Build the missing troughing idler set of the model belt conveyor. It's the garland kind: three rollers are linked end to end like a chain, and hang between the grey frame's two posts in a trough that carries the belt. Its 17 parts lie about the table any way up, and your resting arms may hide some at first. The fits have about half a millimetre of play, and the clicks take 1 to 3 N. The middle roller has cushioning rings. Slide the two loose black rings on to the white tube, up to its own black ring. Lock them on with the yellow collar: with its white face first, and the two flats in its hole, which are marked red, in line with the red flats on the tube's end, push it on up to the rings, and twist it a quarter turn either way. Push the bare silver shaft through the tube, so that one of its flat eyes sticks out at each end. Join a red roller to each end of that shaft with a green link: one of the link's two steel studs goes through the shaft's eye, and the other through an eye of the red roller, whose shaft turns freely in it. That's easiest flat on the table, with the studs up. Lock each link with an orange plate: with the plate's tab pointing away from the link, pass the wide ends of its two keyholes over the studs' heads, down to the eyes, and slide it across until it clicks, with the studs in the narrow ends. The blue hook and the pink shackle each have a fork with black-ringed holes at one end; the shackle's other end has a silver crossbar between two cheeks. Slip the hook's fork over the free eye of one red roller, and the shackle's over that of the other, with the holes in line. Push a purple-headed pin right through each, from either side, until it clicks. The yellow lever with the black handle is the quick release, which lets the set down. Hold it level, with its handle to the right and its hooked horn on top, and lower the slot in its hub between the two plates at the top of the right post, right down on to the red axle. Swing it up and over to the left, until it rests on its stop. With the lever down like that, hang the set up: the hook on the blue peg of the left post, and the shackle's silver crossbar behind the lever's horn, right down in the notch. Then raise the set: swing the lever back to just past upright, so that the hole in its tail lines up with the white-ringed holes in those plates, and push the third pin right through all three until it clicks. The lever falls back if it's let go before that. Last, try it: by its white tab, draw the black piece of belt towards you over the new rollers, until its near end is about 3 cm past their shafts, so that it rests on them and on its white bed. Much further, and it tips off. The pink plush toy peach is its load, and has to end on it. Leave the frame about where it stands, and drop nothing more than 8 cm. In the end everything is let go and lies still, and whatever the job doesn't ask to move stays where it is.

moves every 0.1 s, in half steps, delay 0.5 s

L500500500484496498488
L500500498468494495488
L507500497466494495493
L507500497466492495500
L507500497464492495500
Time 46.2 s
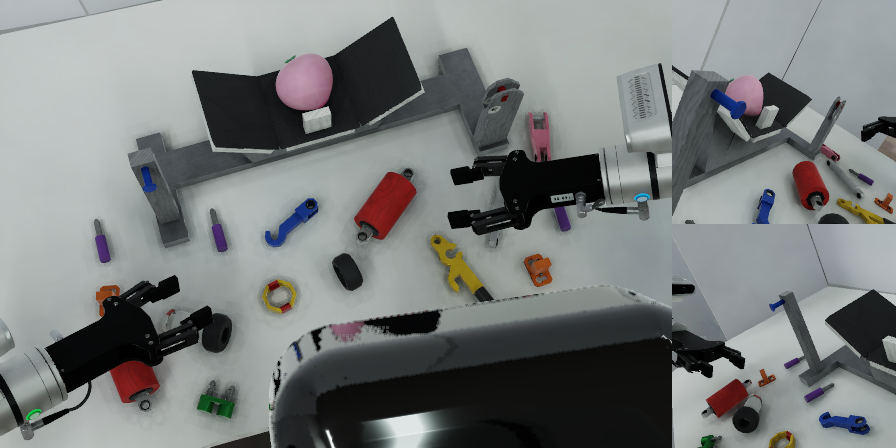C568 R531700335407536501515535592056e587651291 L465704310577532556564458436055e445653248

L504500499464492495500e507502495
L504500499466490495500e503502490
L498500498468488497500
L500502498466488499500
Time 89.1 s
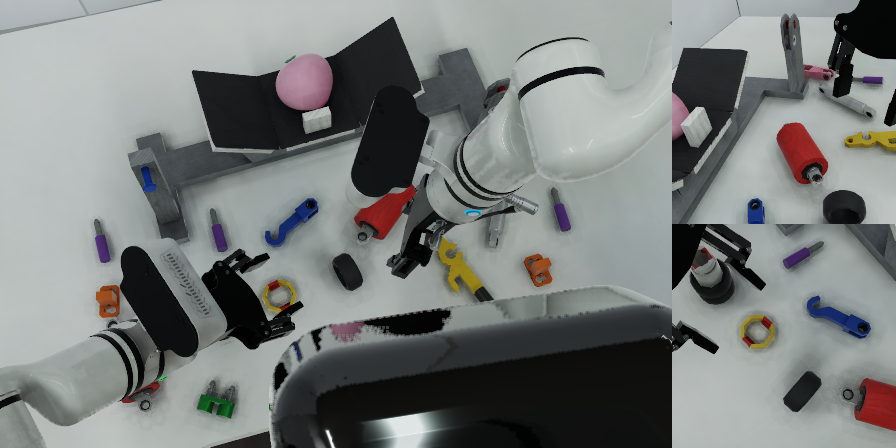C568 R520703327476597508530499595054e589604325 L487709315557565550556514418054e407624246

R519500505 L508514499498504502500
R516500504 L506512499
R514500504 L504508503
R514500504 L506508499498502502500
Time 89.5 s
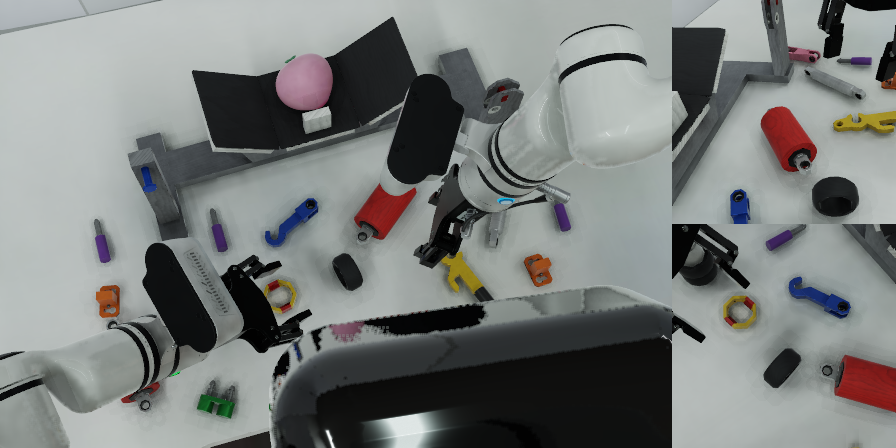C568 R527704329476597508530499595054e595603323 L488716316557568546552514416054e409625252

R512502504 L504510499
R512502502 L506510501
R510500501 L504508501500502500500
R506500501 L504502499
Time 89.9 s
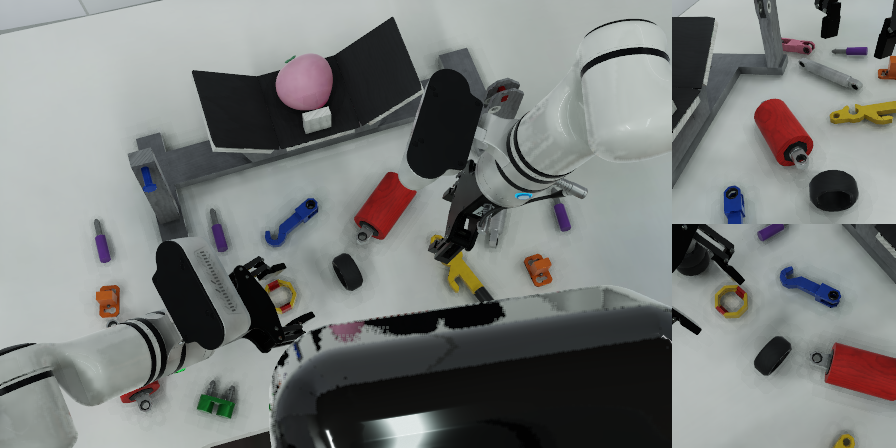C568 R530704330476597508530500595054e598603322 L489718316557569545550514415054e410626255

hold
hold
hold
L513498508496500499500
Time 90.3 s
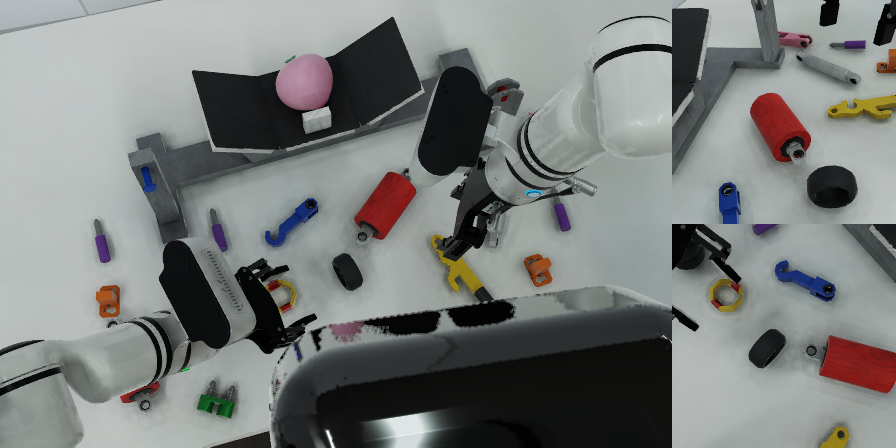C568 R532704331476597508530499595054e600602322 L490721316557570543549514414054e411626256

L524496514494500497500
L520494513
L515496508498500500500
L515498508496500499500
L517496509
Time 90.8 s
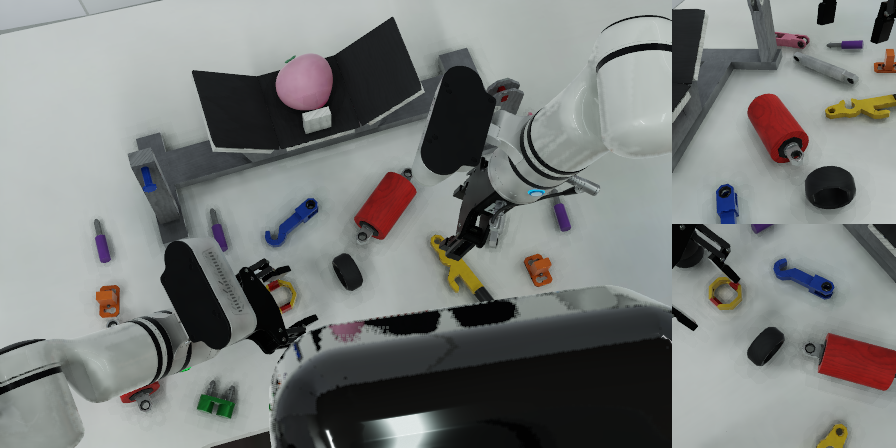C568 R532704331476597508530500595054e600602322 L491721316557570542549512414054e412626258

L511498508498500498500
L509498507
L509498507
L511498506498500500500
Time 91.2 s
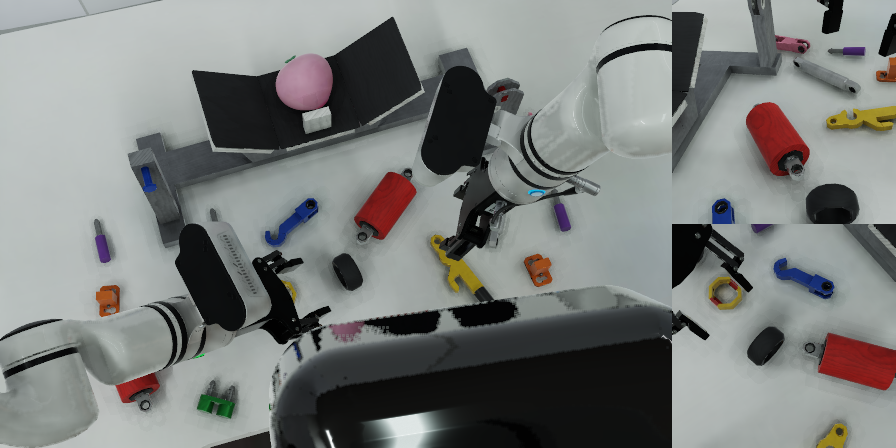C568 R532704331476597508530500595054e600602322 L495720318558570541549510413054e413625262

L509498505
L506500503
hold
hold
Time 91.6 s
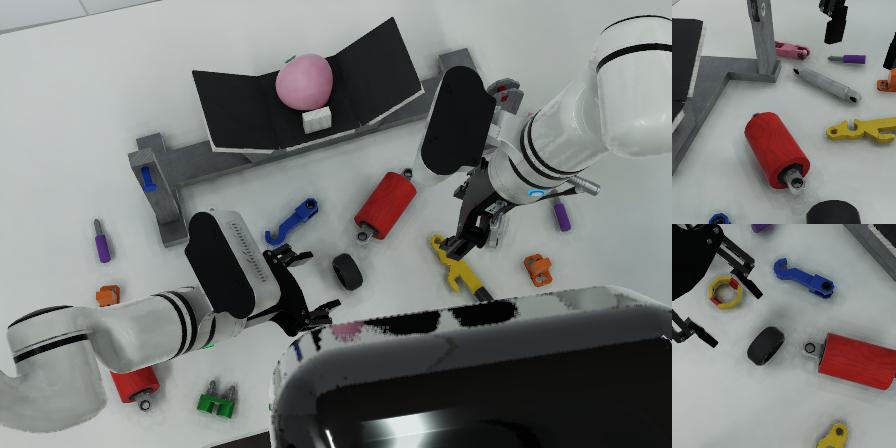C568 R532704331476597508530500595054e600602322 L497719320559570540549509413054e415625265

hold
hold
L509512509
L518522515
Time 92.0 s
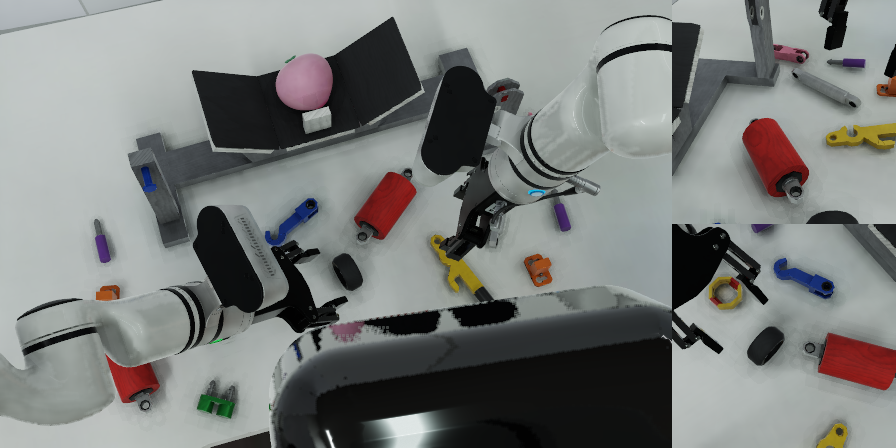C568 R532704331476597508530500595054e600602322 L498719320559570540549508413054e416625266

L525520510
L518510503
L512508502
L511510506
L513510506
L512508504
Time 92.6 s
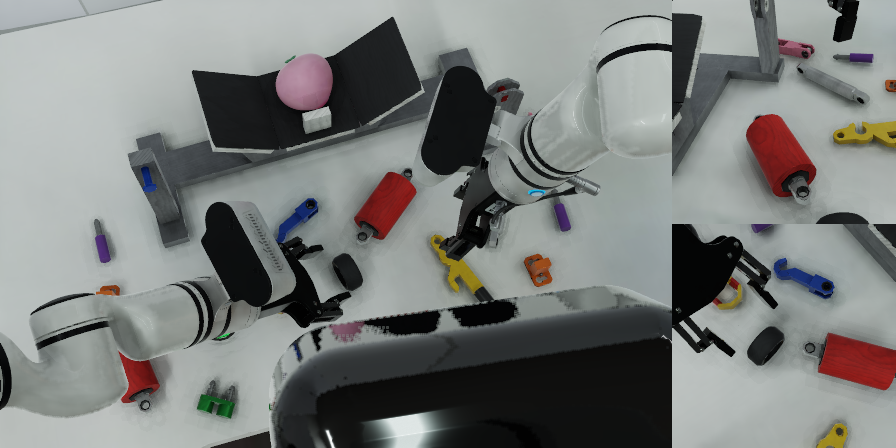C568 R532704331476597508530500595054e600602321 L500722323558571540549508413054e419627268

L510508501
L508508501
L506504501
L506504503
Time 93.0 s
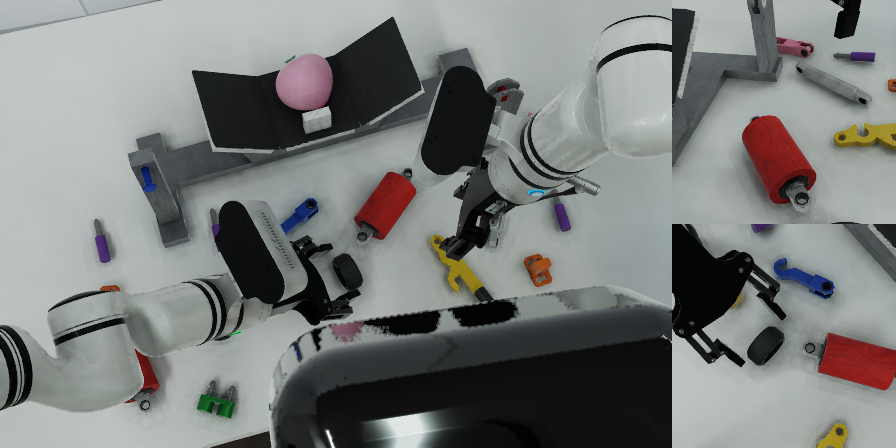C568 R532704331476597508530500595054e600602322 L502724324559571540549508413054e421629269

L508506503
L506504501
L504500499498500498460
L502500498498500500460
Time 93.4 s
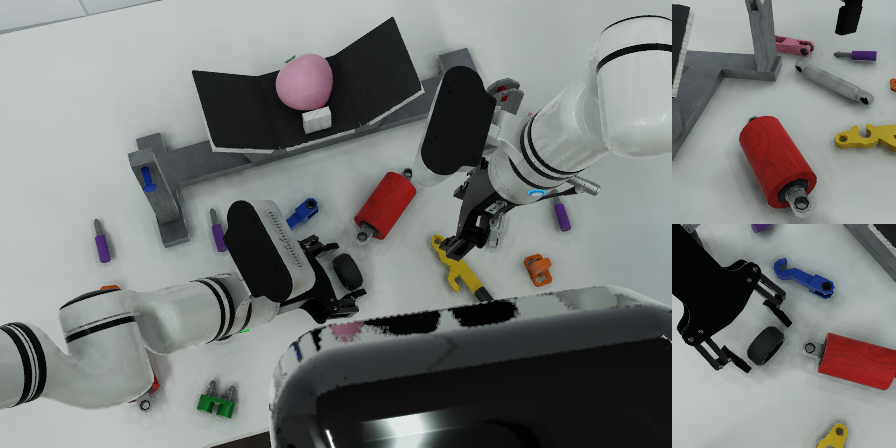C568 R532704331476597508530500595054e600602322 L504726324559571540549508413054e423630270

L500500500500500500460
L500500500500500500460
L500500500500500500460
hold
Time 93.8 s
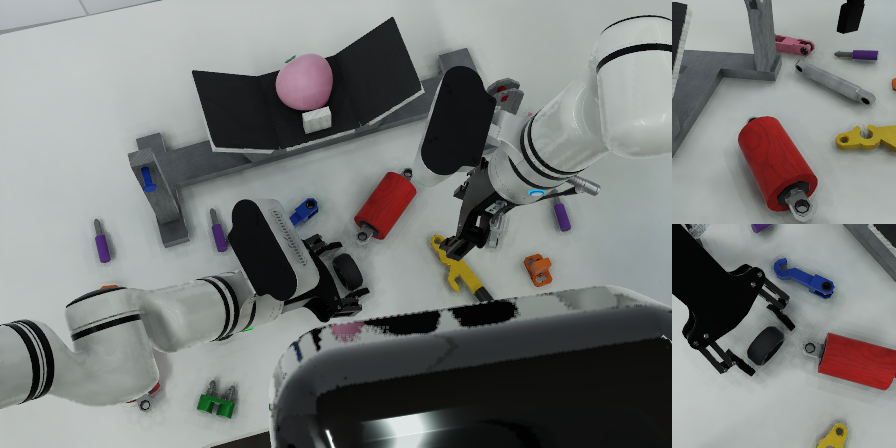C568 R532704331476597508530500595054e600602322 L504727325559570539549507413042e424631271

hold
hold
hold
L501466494504504503490
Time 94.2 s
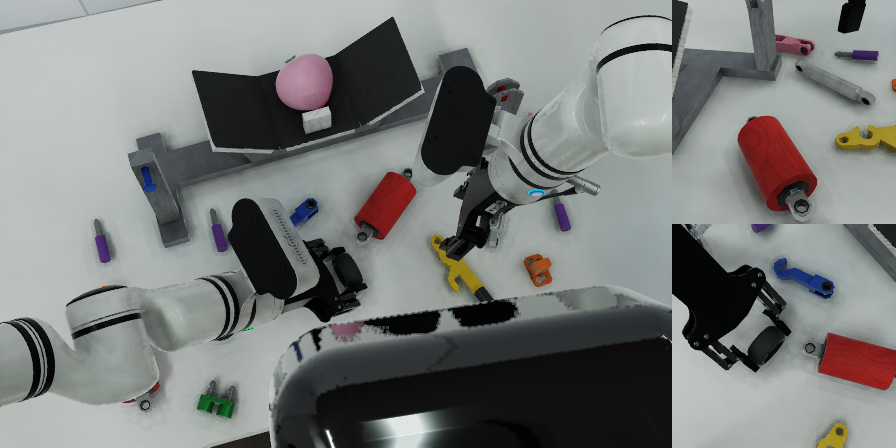C568 R532704331476597508530500595054e600602322 L504727325559571539549507413042e423630270

L500434488505506505490
L493426479514512512490
L485434467523516522490
L487444464523518522490
L484456469523518522490
L485468480523520522490e487508464
L488478486523520522490e493514467
L485494490519516521490
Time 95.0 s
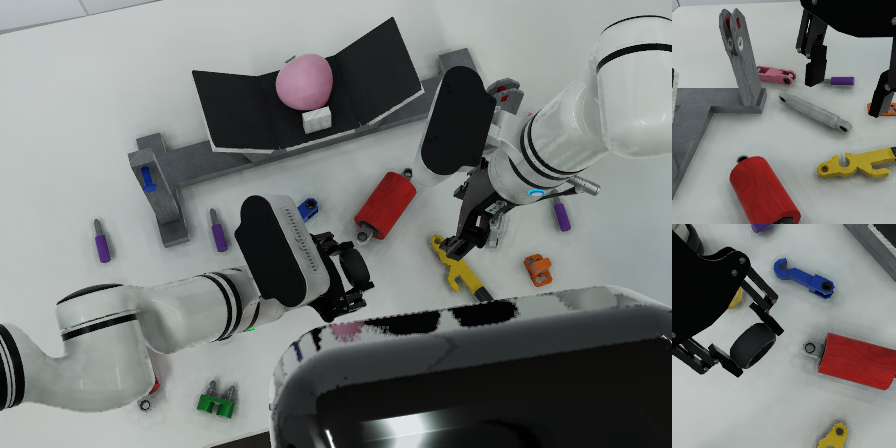C568 R532704331476597508530500595054e600602321 L506711320557571541539520410042e417627266

L489498494521520521490
L482500495521520521490
L477500494521520521490e495512465
L469502493521520523490e493514454
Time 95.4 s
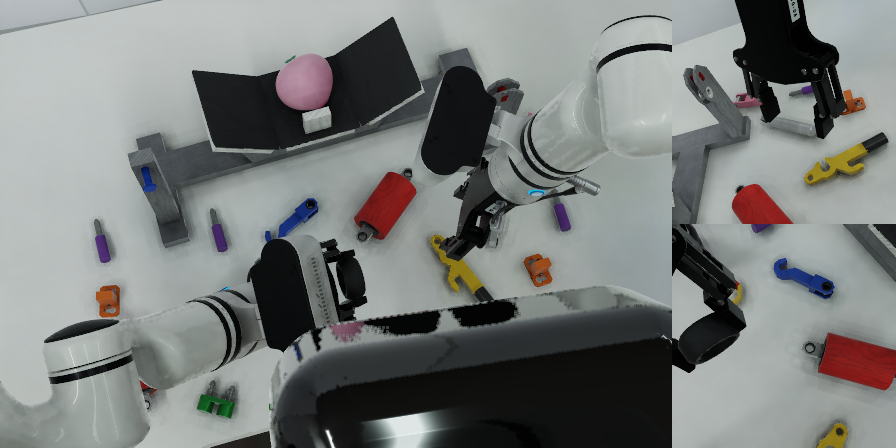C568 R532704331476597508530500595054e600602321 L504704315552572545521541411042e413628259

L469504489515518520490
L467500491517520521490
L463500492521520523490e490500460
L465500491521520523490e493506452
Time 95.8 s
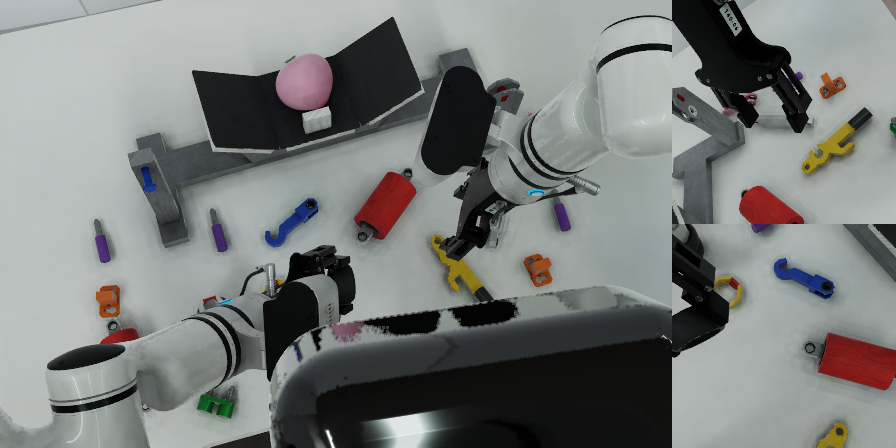C568 R532704331476597508530500595054e600602321 L501703314548572549498557418042e413628256

L465504489517518523490
L465502491517520525490
L463502492517518525490
L463502490517518525490
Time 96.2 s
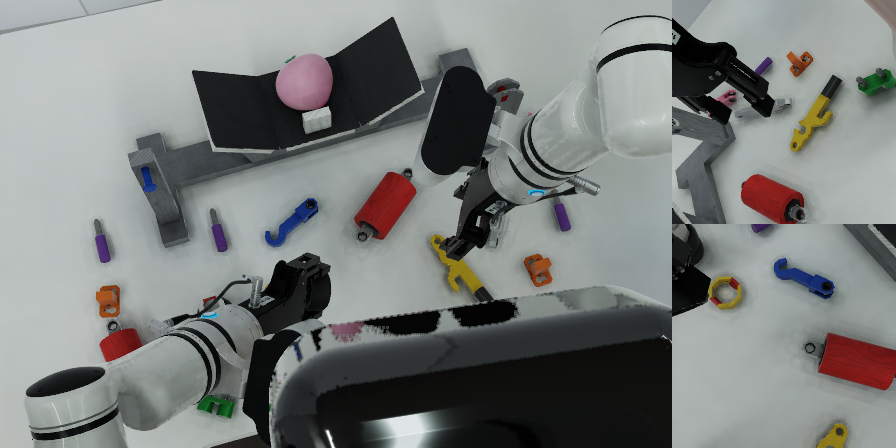C568 R532704331476597508530500595054e600602321 L494703312544573552475566429042e411628249

L465502489515518522490
L467502489513518522490
L465502489515520524490
L465500489515520524490e511504443
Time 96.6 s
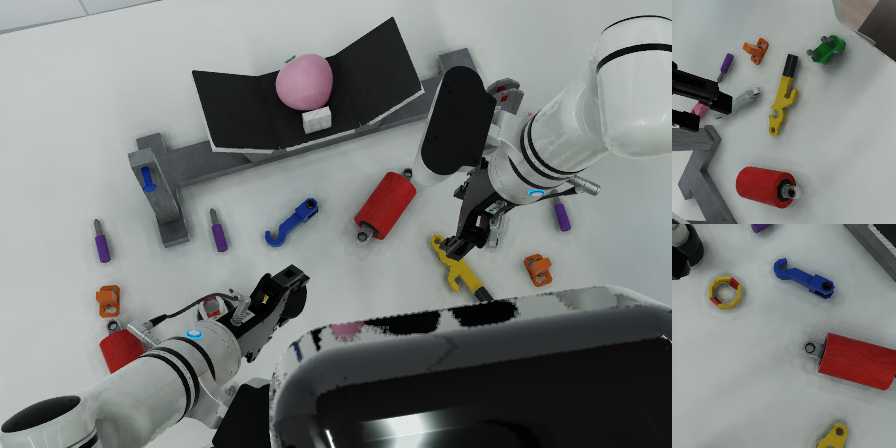C568 R532704331476597508530500595054e600602321 L488703311539573556453568444042e410629239

L465500489515518524490
L472502488513518524490
L471500490513520524490
L475500494513518524490
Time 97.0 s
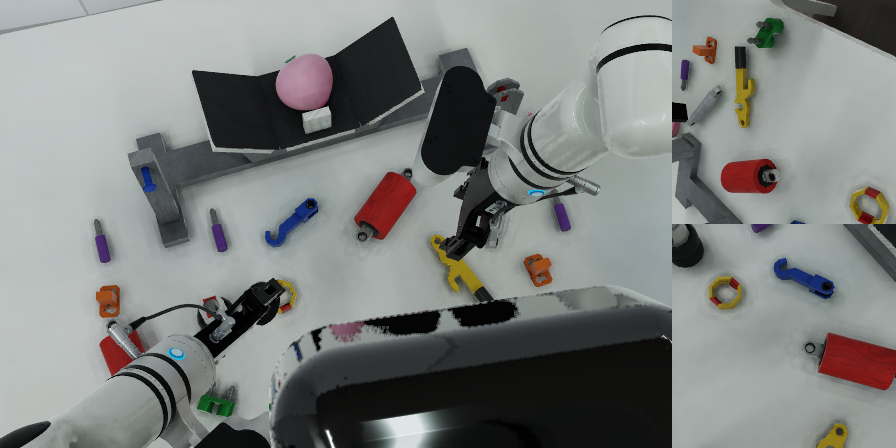C568 R532704331476597508530500595054e600602321 L481703309535573559432563461042e411630229

L477500494514518526490e532512450
L487500494513518524490
L490500497511518524490
L491502505510518526490
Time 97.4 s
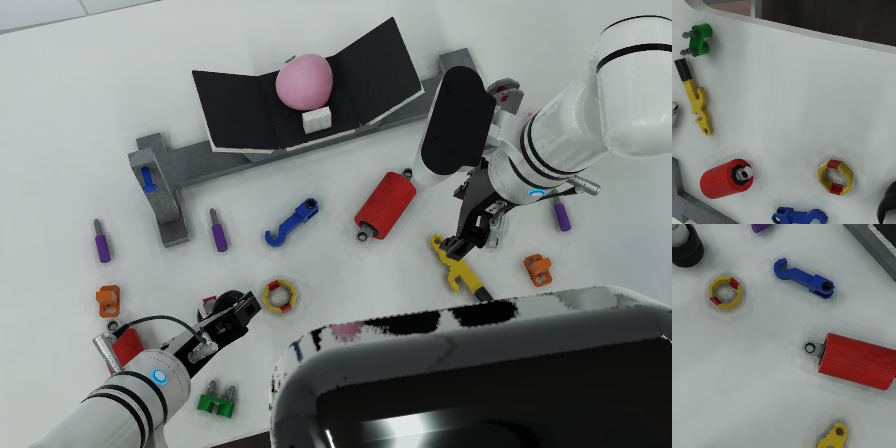C568 R532704331476597508530500595054e600602321 L474704307530573562417551480042e414631219

L490504511510518526490e538524475
L489506521511518524490
L489508523509514520490
L491502521508512517490e520518501
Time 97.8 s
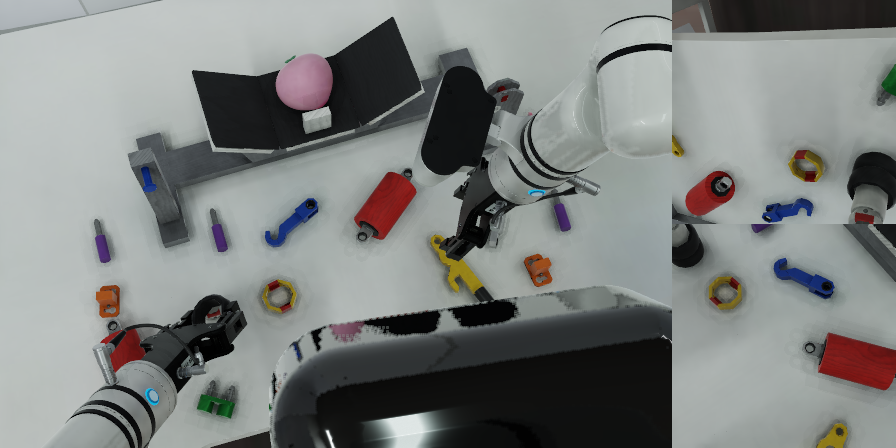C568 R532704331476597508530500595054e600602321 L470704306525572564406534498042e419633211

L495502518504508511490
L496504514503506509490
L494502511503506509490
L496502512503506509490e525514494
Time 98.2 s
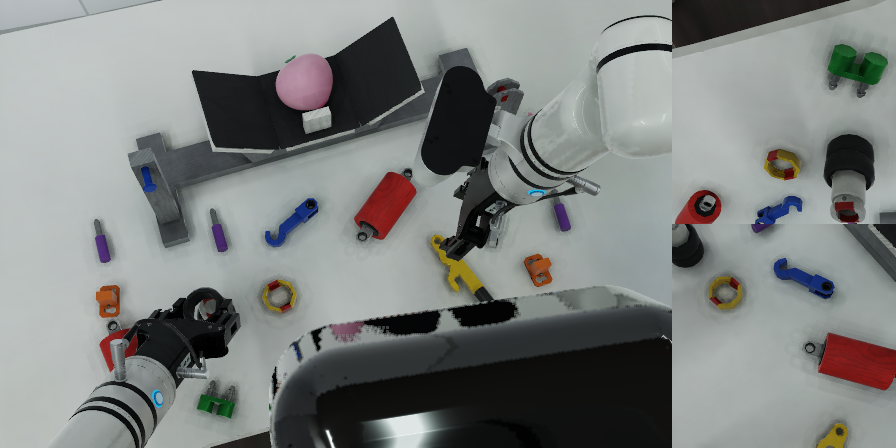C568 R532704331476597508530500595054e600602321 L467705309520572567402515514042e424636209

L495504509503506509490e532518489
L499504508502502502490
L497504510503504505490
L499500508503502505490e521510495
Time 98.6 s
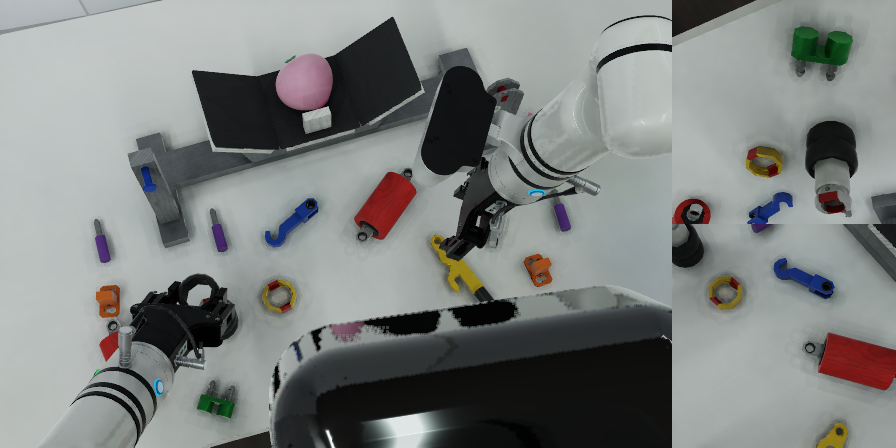C568 R532704331476597508530500595054e600602321 L466705312519571568402507519042e426639210

Le522510491
hold
hold
hold
